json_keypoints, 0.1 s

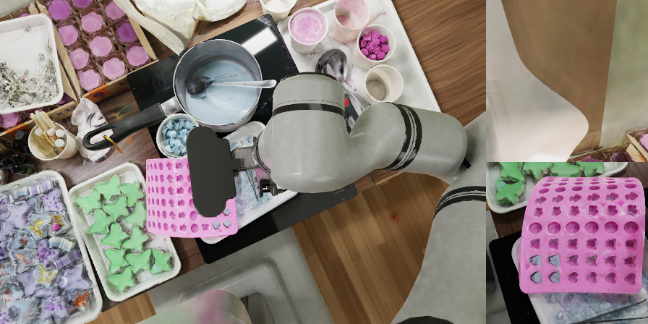R 192 -205 135, -1 10 -99, 95 -32 -4, 21. L 531 322 150, 80 -23 -56, -28 -96 -1, 66. Camera 164 -171 771, 8 -2 -100, -42 -91 -1
{"right": {"points": [192.3, -216.9, 254.9, 171.9, -198.2, 136.3, 211.2, -211.5, 134.7]}, "left": {"points": [436.0, 349.0, 217.8, 519.4, 280.9, 149.7, 543.6, 363.0, 150.9]}}

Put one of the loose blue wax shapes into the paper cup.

{"right": {"points": [185.5, -212.3, 245.0, 165.1, -198.3, 125.7, 205.1, -210.7, 124.8]}}
